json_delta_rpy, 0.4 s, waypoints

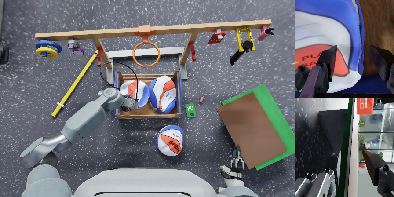R 149 -467 137, 97 -20 -16, 16 -3 99, 34. L 396 94 66, 12 -21 -97, -95 25 -17, 48. Camera 155 -8 1213, 24 1 -97, 0 -100 -1

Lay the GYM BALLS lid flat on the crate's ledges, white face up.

{"right": {"position": {"x": 30.9, "y": -4.7, "z": -2.1}, "rotation": {"roll": -1.9, "pitch": -8.9, "yaw": 0.2}, "grip": 0.29}, "left": {"position": {"x": 3.4, "y": 2.8, "z": 2.0}, "rotation": {"roll": 0.0, "pitch": -0.5, "yaw": 0.6}, "grip": 0.55}}
